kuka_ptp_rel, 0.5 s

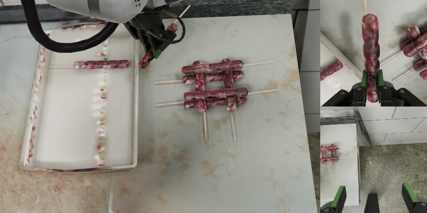R joints -3 -63 -8 -160 -3 126 -5, 350 -315 551, 48 1 -88, 0 -100 -1, 91. L joints -3 39 -7 -117 12 155 14, 568 149 101, -1 0 -100, -52 -85 0, 19. Camera -8 5 856, 48 14 -86, 6 -99 -12

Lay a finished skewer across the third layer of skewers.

R: GRIP(90.7)
L: PTP_REL {A1 -9.41, A2 -0.69, A3 2.48, A4 -1.13, A5 -3.36, A6 0.61, A7 -17.68}
L: GRIP(0.0)
